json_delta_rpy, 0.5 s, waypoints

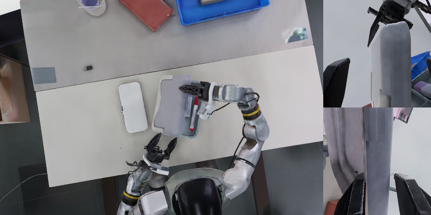R 348 -45 258, 34 83 -44, 17 41 90, 20. L 194 43 230, 63 -68 38, -41 -70 -58, 65. Camera 259 50 1327, 4 -1 -100, -22 -97 0

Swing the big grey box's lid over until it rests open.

{"right": {"position": {"x": 0.1, "y": 0.1, "z": 0.0}, "rotation": {"roll": 0.1, "pitch": 0.1, "yaw": 0.0}, "grip": 0.19}, "left": {"position": {"x": 17.7, "y": -28.4, "z": 14.3}, "rotation": {"roll": -0.4, "pitch": -0.1, "yaw": -0.5}}}
